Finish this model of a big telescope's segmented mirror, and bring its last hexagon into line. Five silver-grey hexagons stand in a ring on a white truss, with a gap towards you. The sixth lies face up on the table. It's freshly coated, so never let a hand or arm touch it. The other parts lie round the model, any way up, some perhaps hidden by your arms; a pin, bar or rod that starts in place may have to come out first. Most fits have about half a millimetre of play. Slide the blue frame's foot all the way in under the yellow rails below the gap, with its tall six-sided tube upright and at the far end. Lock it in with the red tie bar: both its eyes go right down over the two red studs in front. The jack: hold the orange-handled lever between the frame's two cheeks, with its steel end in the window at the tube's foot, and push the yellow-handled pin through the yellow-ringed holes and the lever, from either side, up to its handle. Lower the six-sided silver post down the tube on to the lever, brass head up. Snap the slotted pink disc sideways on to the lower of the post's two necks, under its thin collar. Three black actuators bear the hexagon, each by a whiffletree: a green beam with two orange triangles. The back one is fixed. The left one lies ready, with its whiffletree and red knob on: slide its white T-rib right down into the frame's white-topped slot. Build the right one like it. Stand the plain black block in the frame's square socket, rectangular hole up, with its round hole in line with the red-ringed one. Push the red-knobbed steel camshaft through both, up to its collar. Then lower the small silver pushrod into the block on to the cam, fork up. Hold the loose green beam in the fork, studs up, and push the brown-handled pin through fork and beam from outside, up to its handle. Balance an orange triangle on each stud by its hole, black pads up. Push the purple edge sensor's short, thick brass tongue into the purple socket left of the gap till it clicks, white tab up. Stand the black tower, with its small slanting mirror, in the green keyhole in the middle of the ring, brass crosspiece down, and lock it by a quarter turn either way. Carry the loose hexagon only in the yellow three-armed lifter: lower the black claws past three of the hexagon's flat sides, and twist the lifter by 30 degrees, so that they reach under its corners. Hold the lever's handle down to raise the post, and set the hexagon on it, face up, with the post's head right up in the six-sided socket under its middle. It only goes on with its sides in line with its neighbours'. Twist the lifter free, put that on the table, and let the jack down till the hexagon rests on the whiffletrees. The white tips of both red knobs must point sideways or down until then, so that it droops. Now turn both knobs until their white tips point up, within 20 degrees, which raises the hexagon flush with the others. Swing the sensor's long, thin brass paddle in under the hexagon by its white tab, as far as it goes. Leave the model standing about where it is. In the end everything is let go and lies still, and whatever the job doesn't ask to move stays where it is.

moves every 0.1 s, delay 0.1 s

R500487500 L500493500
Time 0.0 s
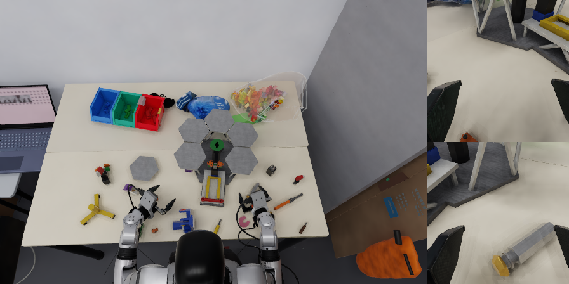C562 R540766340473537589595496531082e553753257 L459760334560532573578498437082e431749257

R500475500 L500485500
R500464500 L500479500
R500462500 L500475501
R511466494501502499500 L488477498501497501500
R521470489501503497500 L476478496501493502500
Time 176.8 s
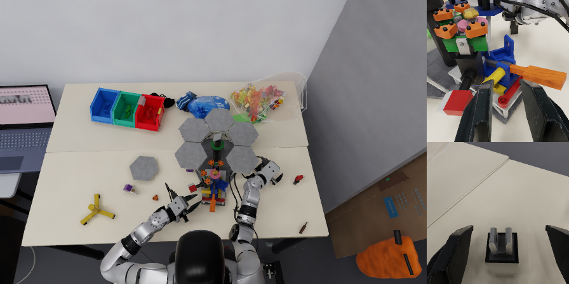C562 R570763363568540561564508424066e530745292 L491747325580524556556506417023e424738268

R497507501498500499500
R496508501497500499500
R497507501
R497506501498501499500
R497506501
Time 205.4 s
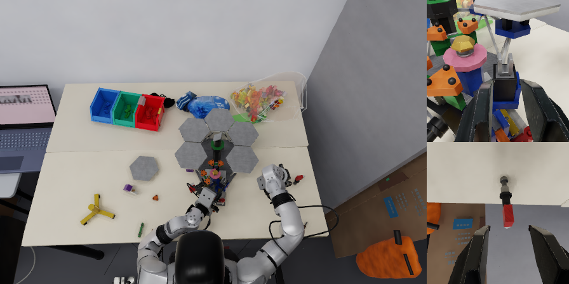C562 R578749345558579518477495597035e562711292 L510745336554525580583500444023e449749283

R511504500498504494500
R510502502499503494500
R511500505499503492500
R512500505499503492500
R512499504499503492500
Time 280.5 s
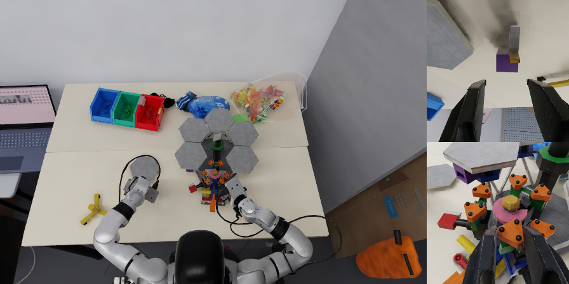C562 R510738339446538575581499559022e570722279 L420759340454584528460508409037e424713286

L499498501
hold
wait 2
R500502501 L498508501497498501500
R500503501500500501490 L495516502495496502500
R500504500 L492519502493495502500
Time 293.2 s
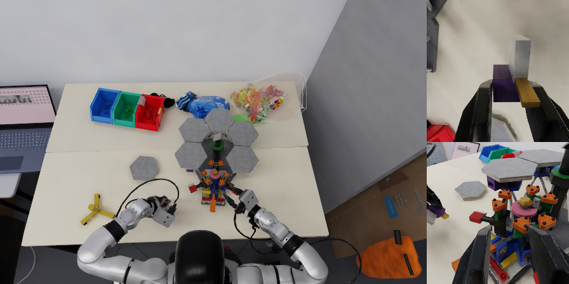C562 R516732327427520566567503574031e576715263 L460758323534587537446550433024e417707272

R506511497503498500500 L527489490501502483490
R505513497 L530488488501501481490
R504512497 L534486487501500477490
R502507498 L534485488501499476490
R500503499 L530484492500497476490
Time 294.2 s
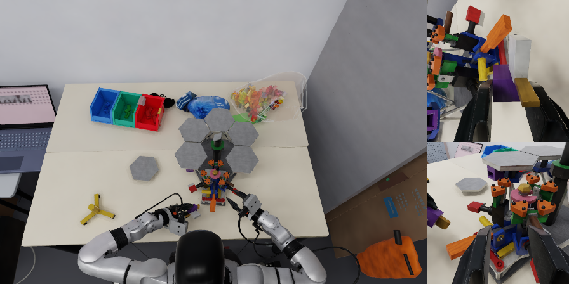C562 R518737326426517565566500575031e576718260 L486748316578547541489575435024e417710271

L511483505498490478490
L509484507498490478490
L505485510498489479490
L503486511498488479490
L499488513498486480490e501518498
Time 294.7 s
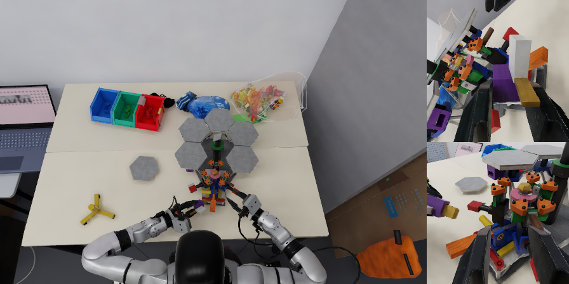C562 R519737326426517565566500575031e576718260 L491742319583521552523572434024e417716272

L497488514498486481490e502519498
L494488516498485482490
L493487518499484482490
L491491516498484482490
L490493516497484482490
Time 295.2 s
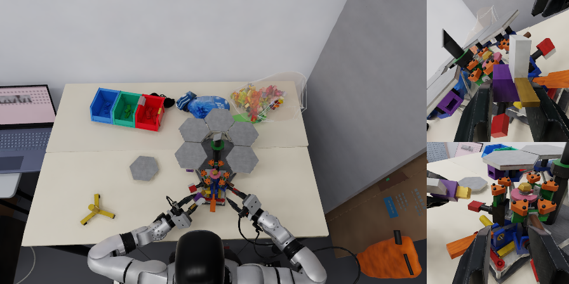C562 R518737326426517565566500576031e576718260 L490739324573500568556558440024e419724273

L489495515497484483490
L489496515497483483490
L487498514496483484490
L487499514496483484490
L487501513495482485490
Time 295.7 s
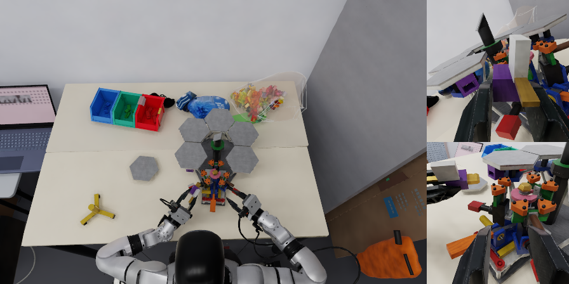C562 R518737326426517565566500576031e576718260 L486738330553488584581536454024e422733273

L488502512495482485490
L489504511495482486490
L488506510495482486490
L490507509495482486490
L491507508495483488490
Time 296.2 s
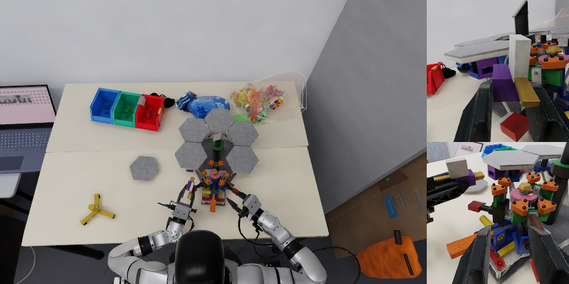C562 R518737326426517565566500576031e576718260 L482741335525486596597512477024e429742274

L493504505496488492490
L495502505498493496490
L497500506499497498490
L499499508500498498490
L500497508e506504501
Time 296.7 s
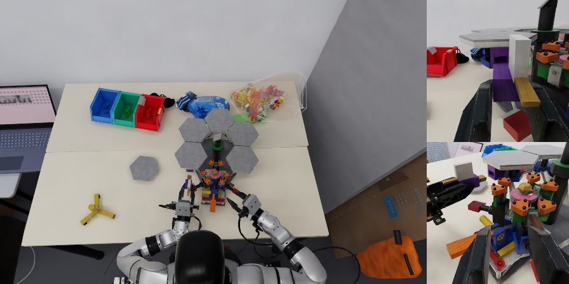C562 R518737326426517565566500576031e576718260 L480744338510489599600501490024e434746274

L500496507501499499490
L500496504
L499497501
L500496500
L500496499
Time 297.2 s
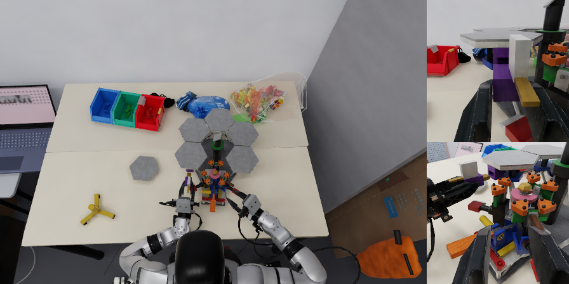C562 R518737326426517564566500576031e576718260 L480744341508489599600500492024e435747275

L500496499
L500496499
L500496499
L500497499
hold
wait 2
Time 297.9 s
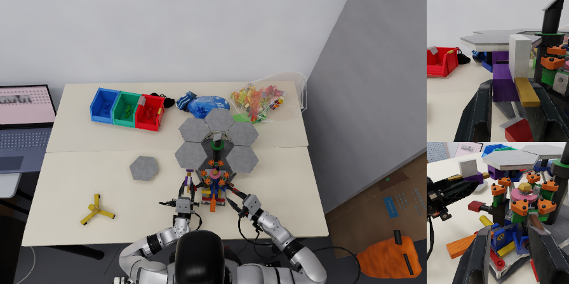C562 R518737326426517564566500576031e576718260 L480743340508488599600500492024e435747275

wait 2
L500500501500499499490
L500500502
L500501503
L501501504
L501500504
L502499505
L501499505
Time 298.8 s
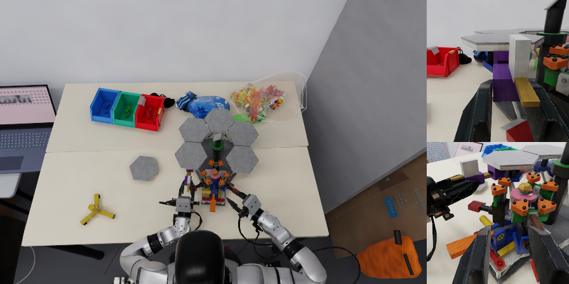C562 R518737326426517564566500576031e576718260 L480743341507488599600500493024e436747275

L502499505
L501500505
L501500505
L501500505
L501500504
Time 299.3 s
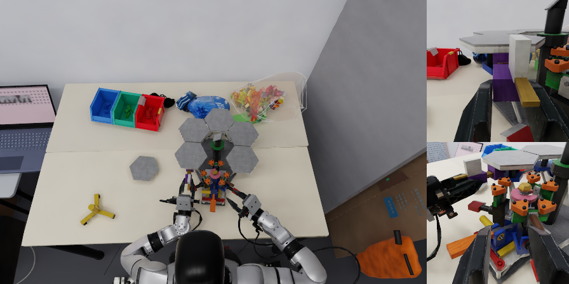C562 R518737326426517564566500576031e576718260 L480743343508488599600500492024e436747276

L501500502
hold
hold
hold
hold
hold
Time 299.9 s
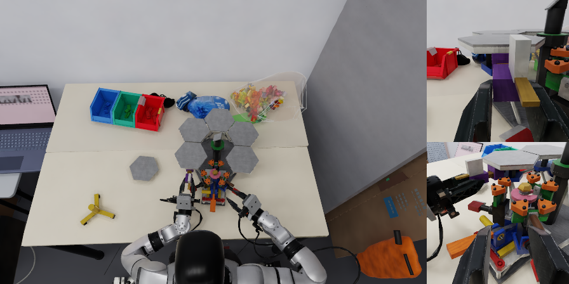C562 R518737326426517564566500576031e576718260 L480743343508488599600500492024e437747276

hold
L500500502
L500500504
L500500505
L500500505
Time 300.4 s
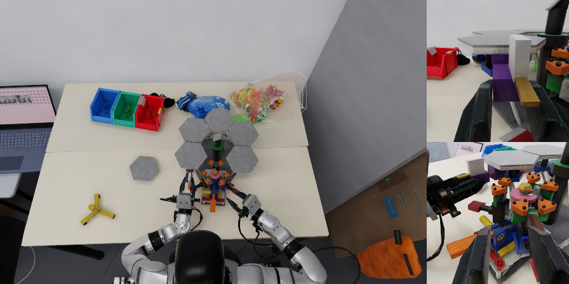C562 R518737326426517564566500576031e576718260 L480743344508488599600499492024e437747277

L500500505
L500500505
L499500506
L499500507
L500500505
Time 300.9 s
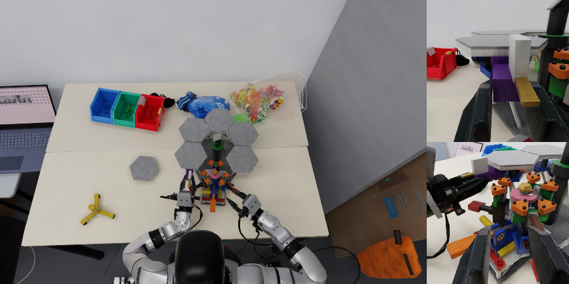C562 R518737326426517564566500576031e576718260 L481743346508488599600499492024e438747278

L499500503
L499500502
L499500502
L499500502
L499500502
L499500502
L499500502
R497500499506497496469 L499500501
R494499497513494491469 L500500500500500500490
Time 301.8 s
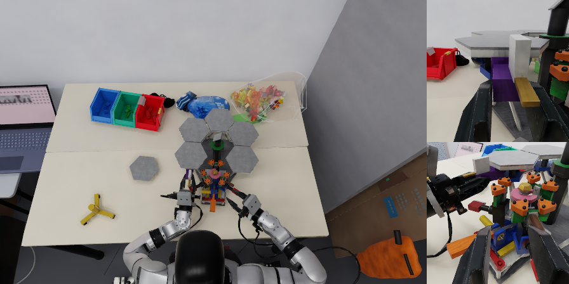C562 R518737326425517564565500576025e575719260 L481743347508488599600498492024e438747278

R491500496518492488483 L500500500500500500514
R490501496518492487500 L500501500500500500510
R490502496518492487500 L500501500500500500507
R490503495518491487500
R491504495518492487500
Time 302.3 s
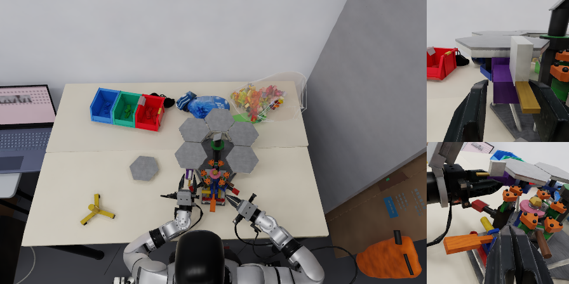C562 R515737324421514559554471579000e575721261 L480743347507488599600498492033e438747278

R490504495518492486500
R490504495517492486500 L499501493
R490504495517492486500 L498502486
R491505495517493487500 L498502480
R490506496518493487500 L500502479
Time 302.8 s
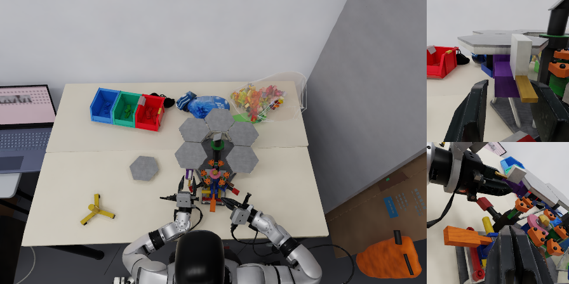C562 R511738322416515553536441573000e574724263 L480743345507488599600497492033e437748276

R490506496518493486500 L500502479
R491507496517493485500 L499502478
R492507496515494487500 L485506483499497500500
R492506496514495489500 L472510489498493500500
R492505497512496491500 L466510494497492499500
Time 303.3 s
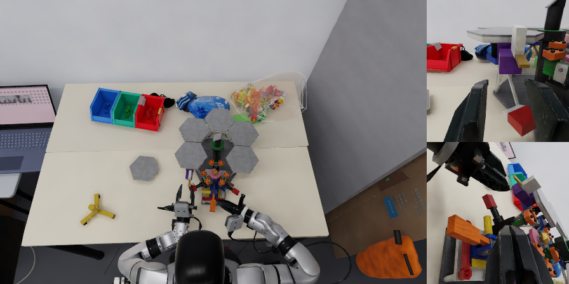C562 R507740320415519549515419557000e574725264 L477745337505490599600498495033e434748271

R493504497511496491500 L464507494497491499500
R493504498511496491500 L462508493496490498500
R493505498511496491500 L459510492496489498500e487493478
R495503499508498493500 L472507495497493498500e492496483
R495504498508498493500 L471504494497493499500
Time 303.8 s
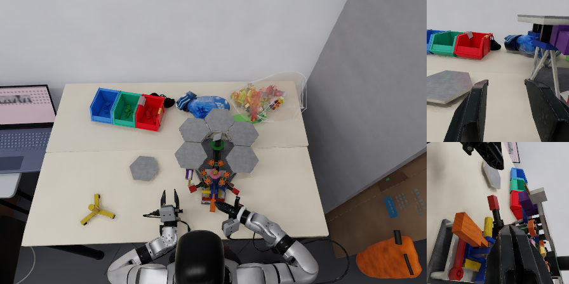C562 R505742319415522547500410543000e573726266 L461750333490495599599496510033e428745263

R495504498509498493500e498506501 L467504492496492500500
R494505498511497491500e498507501 L460506488494489499500
R495503499508498493500 L472504492496492498500
R497505500506499495500 L472502491496492498500
R497507500504499497500 L467503488495491499500
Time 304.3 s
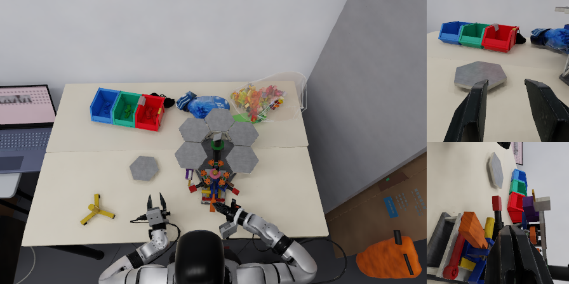C562 R503744319416525547490406532000e573728266 L447751330478500598597496522033e423740257

R497510499504499497500 L459504484494488500500
R498508500502499498500 L471502489496491499500
R498504500 L472502489496491498500
R498501500 L467503487494490499500
L460504484493488499500
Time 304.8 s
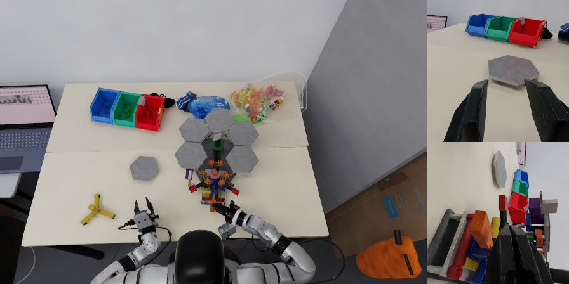C562 R503747318416526547486405528000e572729266 L434752325465507593593497536033e420734253

L472502489495492499500e495486489
L471503489496492499500e496487489
L467505488495491499500
L459506486493489499500
L470504490495491499500
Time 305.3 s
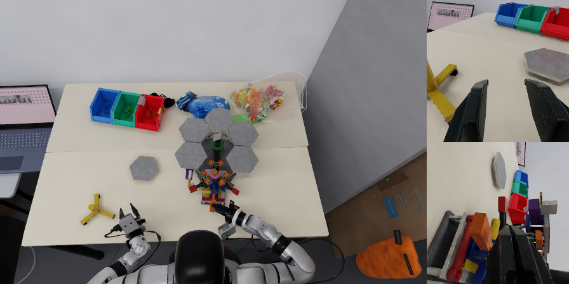C562 R502747318416526547486405528000e572729266 L419754318452515586587499549033e417727248

L469506491495491499500
L467509491495491498500
L462510489493490499500
L474506493496493499500
L478506494496494499500
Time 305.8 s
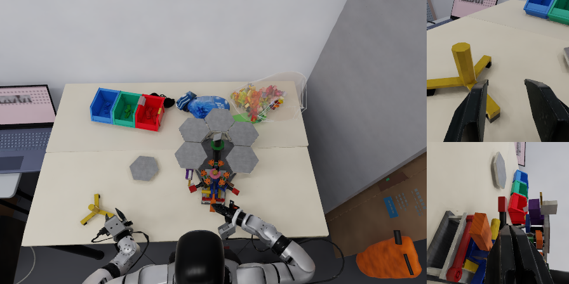C562 R502747318416526547486405528000e572729266 L407757314442522578580499560033e416721247

L479506495496494499500
L478507494495494499500
L481506495496495500500
L486504496497497501500e500499497
L488503496497497501500
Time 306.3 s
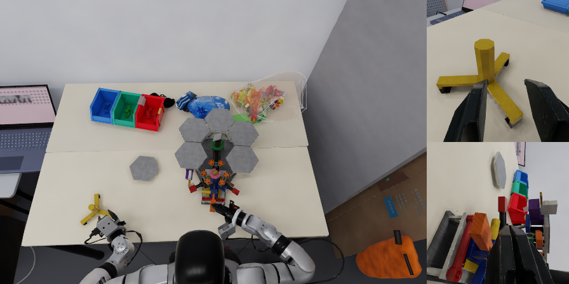C562 R502747318416526547486405528000e572729266 L400759313437527573576499565033e416719248

L488503497497497500500
L488504497497497500500
L487504497497497500500
L487504497497497500500
L490503497497498501500
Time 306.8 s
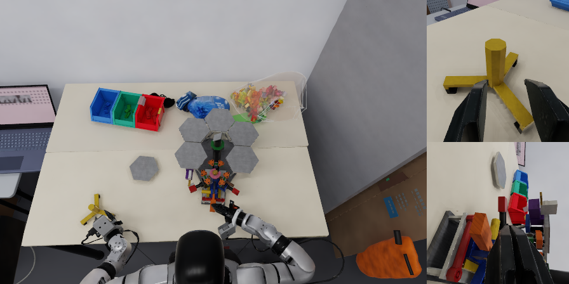C562 R502747318416526547486405528000e572729266 L396760313436529571573498568033e416719247

L493501498497499501500
L495500498
L495500498
L496501497
L496501498
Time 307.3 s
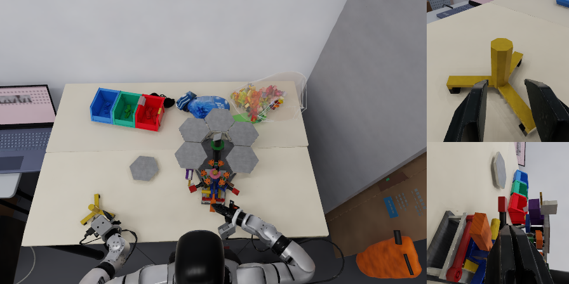C562 R502747318416526547486405528000e572729266 L395760313435531570573498569033e415719247

L497500498
L498500499
hold
hold
hold
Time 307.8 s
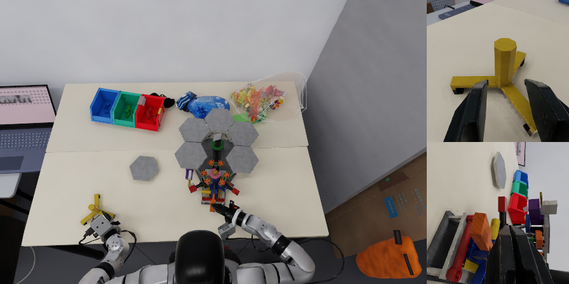C562 R502747318416526547486405528000e572729266 L394760312435531569573500569033e415719248

L495503505
L489505511
L491505508
L491509505
L493508506
L492507507
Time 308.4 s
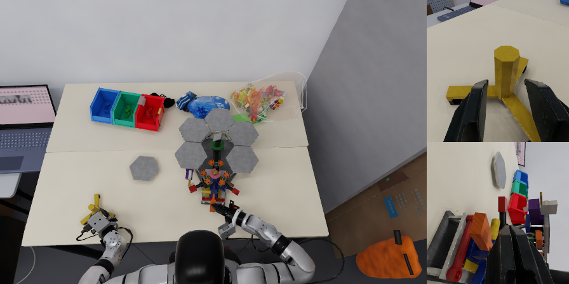C562 R502747318416526547486405528000e572729266 L391761316435530569573500569033e416721249

L493507505
L494506505
L496504505
L496504505
L496504505
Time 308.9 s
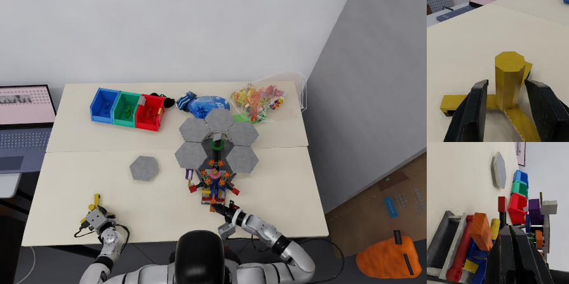C562 R502747318416526547486405528000e572729266 L388763318435530569573500569033e416723250

L496504505
L497503503
L499503501
L501502500500500500467
L501501501501500500467
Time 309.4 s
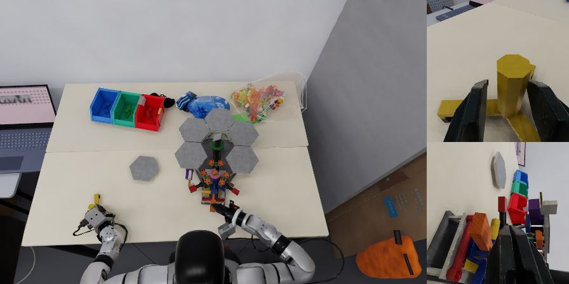C562 R502747318416526547486405528000e572729266 L386764320434531569573501569027e416724251

L501501501501500499479
L501501501501500499479
L501501500500500500479
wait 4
L501494500
L501488500
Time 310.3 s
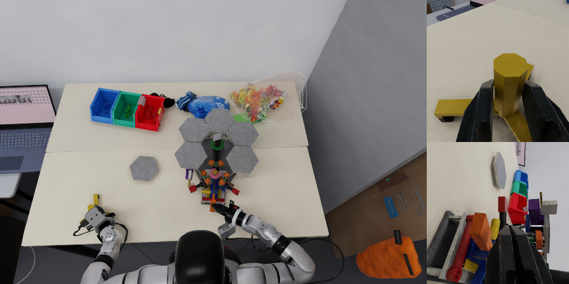C562 R502747318416526547486405528000e572729266 L386764320434530569572500569022e416724251

L500482501
L498478502
L508476513504502500490
L517476523506505500490
L521479527506507500490
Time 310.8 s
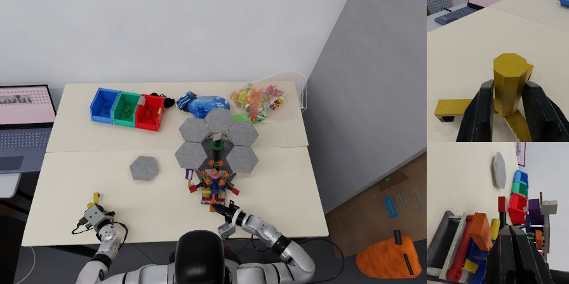C562 R502747318416526547486405528000e572729266 L389758321436531571574500567022e415720252

L522481527505508502490
L524485527503507503490
L527486529503508503490
L519490521502505502490
L518493520501505502490
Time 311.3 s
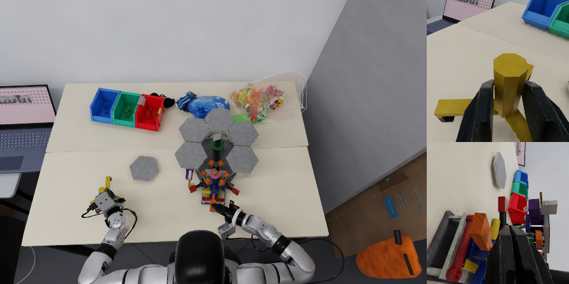C562 R502747318416526547486405528000e572729266 L399752335445526579581496558022e416723258

L521492524501504503490
L525489530502505503490
L516494520501503503490
L515496520500503503490
L519497524500503502490
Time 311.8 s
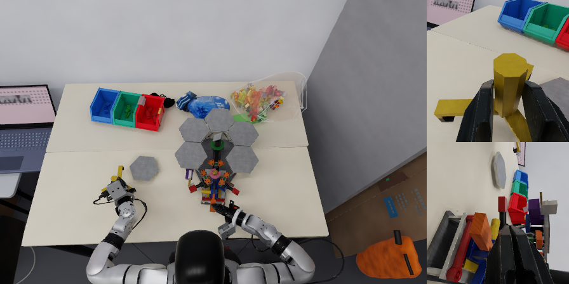C562 R502747318416526547486405528000e572729266 L409750345451524583585496552022e418728265

L526497531500504501490
L515498520
L516500520498502502490
L517500522498503501490
L523499526498504500490
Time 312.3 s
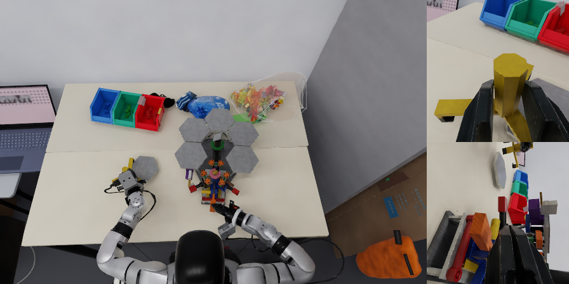C562 R502747318416526547486405528000e572729266 L418752356455526585588498547022e422732274

L512499516
L511500513498502501490
L510498513499502500490
L511497514
L510497512500502500490
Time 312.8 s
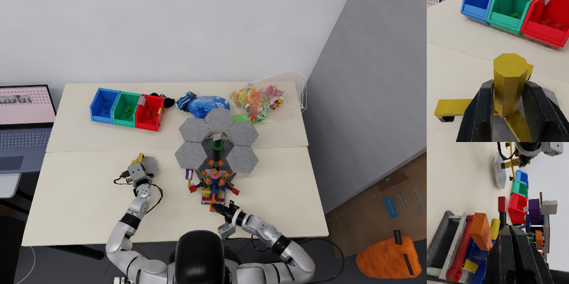C562 R502747318416526547486405528000e572729266 L425754362459531586590500544022e427734281

L506495509
L504496506
L503497505
L503498505
L503498506
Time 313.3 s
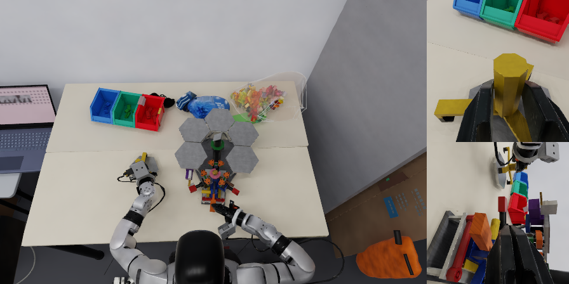C562 R502747318416526547486405528000e572729266 L427757364460533585591501542022e429735284

L503498505502501500490
L502495505
L502493504
L501493503
L502492503
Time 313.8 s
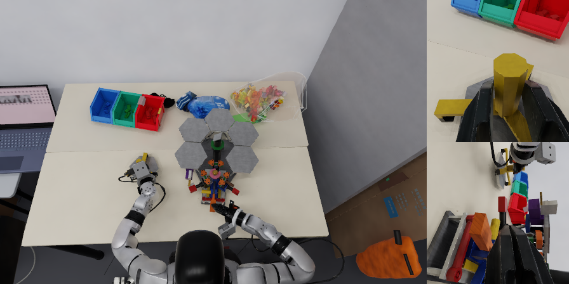C562 R502747318416526547486405528000e572729266 L428759365460533585591501542022e430735284

L502492503
L502492503
L501494503
L501495502
L500496501
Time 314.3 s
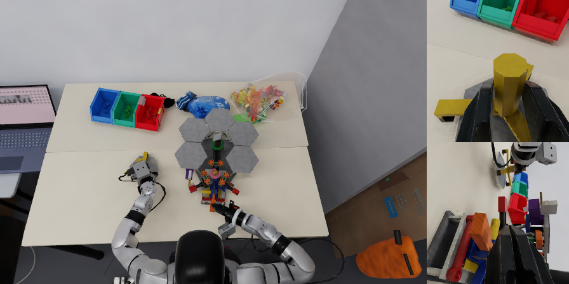C562 R502747318416526547486405528000e572729266 L428758366461533586591501541022e430735284

L499497501
L500498501
L499498500
hold
hold
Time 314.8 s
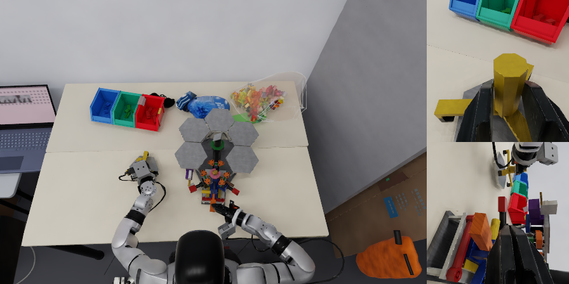C562 R502747318416526547486405528000e572729266 L428757366461532586591500541022e430735285

hold
hold
L499500500
L499500501501500500490
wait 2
L500503500
L500505500
L501506500
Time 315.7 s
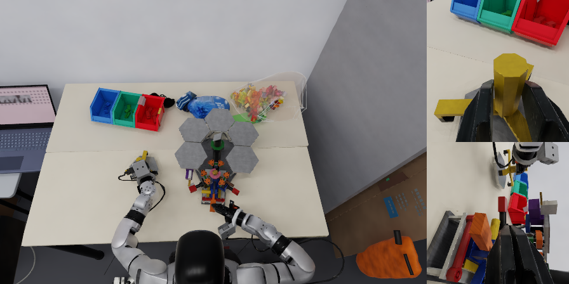C562 R502747318416526547486405528000e572729266 L428757366461531587591500541022e430735285

L501507499
L501507499
L501507499
L502508500
L501509499
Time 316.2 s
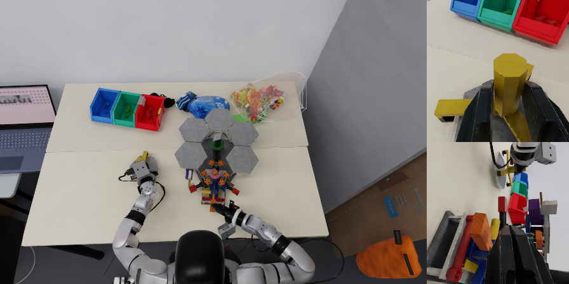C562 R502747318416526547486405528000e572729266 L428758366460530587591499542022e431736285

L501510499
L501511499
L500512498
L500510498
L500507498
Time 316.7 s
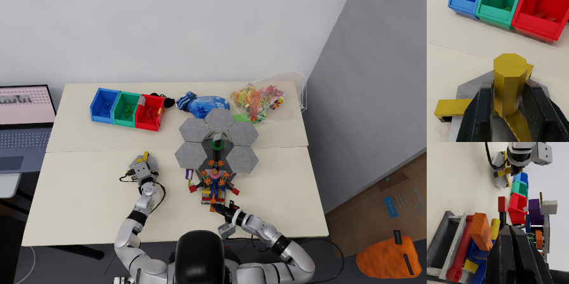C562 R502747318416526547486405528000e572729266 L428760367461530587591499541022e432737285

L501507498
L501507498
L501507498
L501507498
L501507498
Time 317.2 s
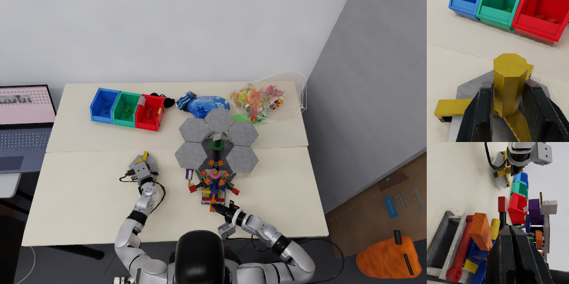C562 R502747318416526547486405528000e572729266 L428760367461529587591499542022e432737285

L501506498
L500500500500500500490
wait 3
L500500501
L500498502499499500490
L500497502498499500490
L500496503498498500490
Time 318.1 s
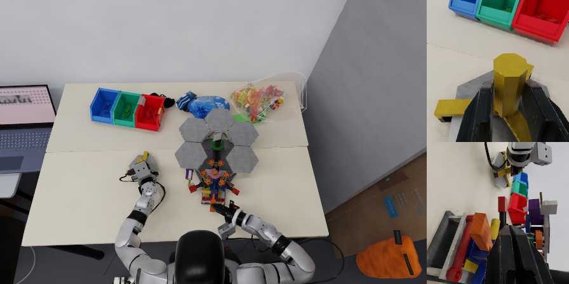C562 R502747318416526547486405528000e572729266 L428760367460529587591499542022e432737285

L500496502
L500496502
L500496502
L500496502
L500496502
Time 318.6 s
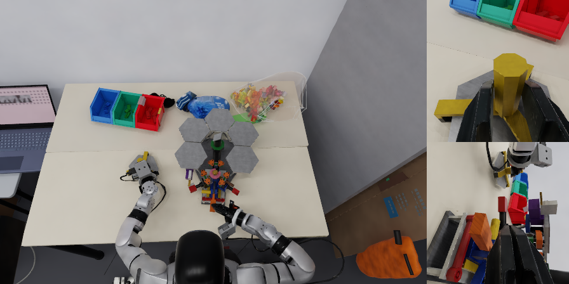C562 R502747318416526547486405528000e572729266 L428760367459531586590501543022e433737286

L500496501
L500497501
L500497501
L500497501
L500497501
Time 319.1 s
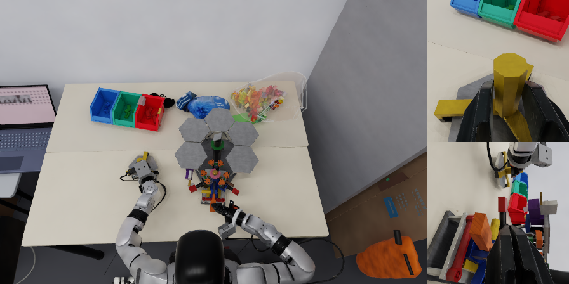C562 R502747318416526547486405528000e572729266 L428760367459531585590500543022e433736286

L500497501
L500498501
hold
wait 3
L500499499500503500490
L500498498501505500490
